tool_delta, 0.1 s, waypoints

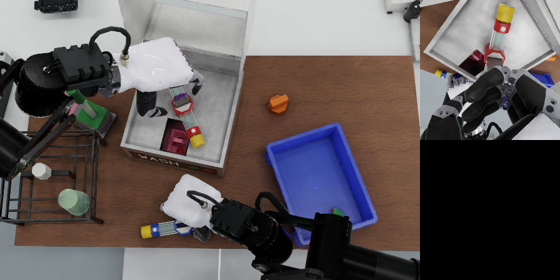R -75 927 84, -32 85 -42, -79 1 62, 36, tips -56 111 186, -63 170 204, -63 120 151, -83 124 141, -103 129 132. L -74 756 272, 26 91 -33, 83 -4 55, 52, tips 35 104 188, 38 190 198, 43 127 147, 64 131 139, 85 135 132. Camera 976, -3 96 26, 100 3 0

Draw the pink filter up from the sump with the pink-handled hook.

R500504499499500499464t500500500i500500500 L511507500503503505506t500501500i500499500m500500500
